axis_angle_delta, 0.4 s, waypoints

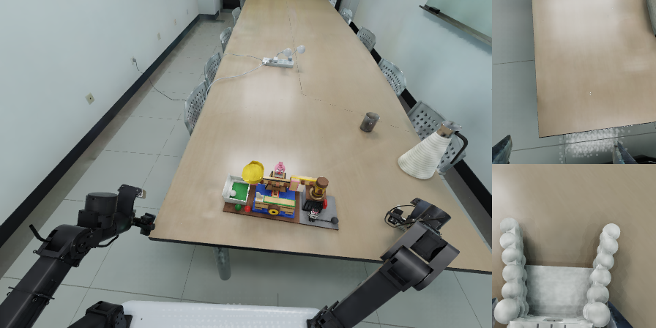R 356 -721 38, 55 -44 -71, -62 -78 1, 72. L 269 251 203, 66 -15 -73, -24 -97 -2, 67. Camera -64 -69 820, 67 0 -74, 2 -100 2

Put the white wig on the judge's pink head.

right position: 1.5 1.3 6.4; rotation: -0.50 0.43 0.75 5.7; gripper: 3.1
left position: 0.0 0.0 0.0; gripper: 6.8
